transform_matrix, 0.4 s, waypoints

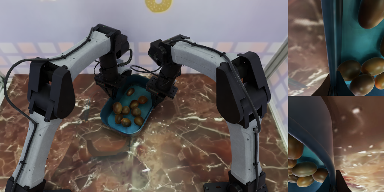R 303 -70 67, -28 29 -91, -48 -87 -13, 3. L 350 86 61, -29 -1 -96, -49 -86 15, 3. Camera -81 -6 709, 55 -3 -83, -4 -100 1
right matrix: 0.831 -0.480 -0.280 0.303 -0.402 -0.867 0.293 -0.070 -0.384 -0.131 -0.914 0.067; gripper: 0.003
left matrix: 0.824 -0.489 -0.285 0.350 -0.513 -0.858 -0.009 0.086 -0.240 0.154 -0.958 0.061; gripper: 0.003

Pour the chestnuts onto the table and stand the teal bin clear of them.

right matrix: 0.845 -0.480 -0.236 0.307 -0.414 -0.866 0.279 -0.074 -0.338 -0.138 -0.931 0.079; gripper: 0.000
left matrix: 0.834 -0.493 -0.248 0.353 -0.515 -0.856 -0.032 0.080 -0.196 0.155 -0.968 0.072; gripper: 0.000
